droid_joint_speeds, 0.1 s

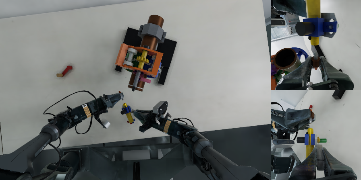R joints 39 105 -18 -34 -55 69, 208 -15 87, 34 82 -45, 29 -55 -78, 12. L joints -15 109 -30 61 -60 84, 287 58 103, 34 -86 -38, 2 41 -91, 21. Camera 296 -17 696, 2 1 -100, -5 -100 -1

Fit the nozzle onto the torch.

[0.00, 0.00, 0.00, 0.00, 0.00, 0.00, 1.00, -0.02, -0.01, 0.03, 0.02, -0.02, 0.02, 1.00]
